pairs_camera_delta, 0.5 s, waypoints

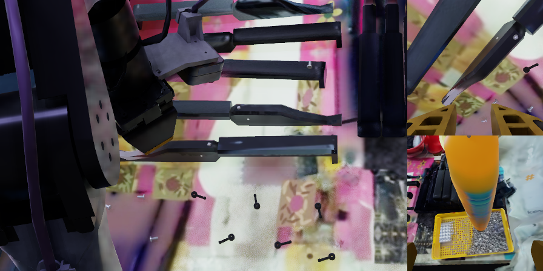R 322 -23 442, 20 -37 91, 98 1 -21, 93. L -63 -5 825, 18 59 78, 53 61 -59, 24. Camera 714, -18 -56 -81

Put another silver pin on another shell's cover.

R: position x=+0 y=+0 z=+0 | L: position x=-87 y=+45 z=+5 rotation rx=-2.0 ry=-22.4 rz=-31.5 grip=-1
